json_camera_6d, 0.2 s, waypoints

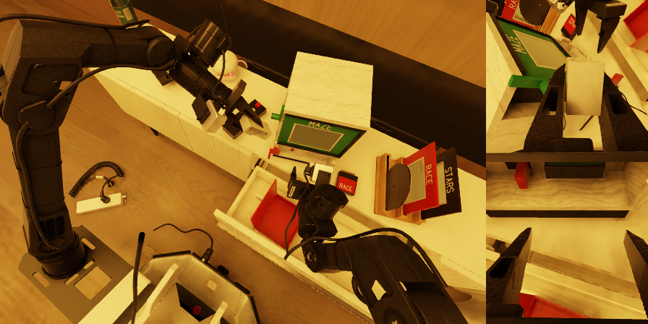R 185 37 632, 20 -59 78, 97 25 -7, 76. L 23 -78 488, 77 56 30, -62 57 54, 22. Camera 919, 0 -38 -92
{"right": {"position": [0.185, 0.037, 0.632], "rotation": [0.152, -0.766, -0.625, 0.967, 0.246, -0.067], "gripper": 0.076}, "left": {"position": [0.023, -0.078, 0.488], "rotation": [-0.128, 0.600, -0.790, -0.622, 0.571, 0.535], "gripper": 0.022}}

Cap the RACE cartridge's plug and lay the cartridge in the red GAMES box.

{"right": {"position": [0.198, 0.054, 0.618], "rotation": [0.201, -0.832, -0.517, 0.959, 0.276, -0.071], "gripper": 0.076}, "left": {"position": [0.023, -0.078, 0.488], "rotation": [-0.128, 0.601, -0.789, -0.622, 0.571, 0.535], "gripper": 0.000}}
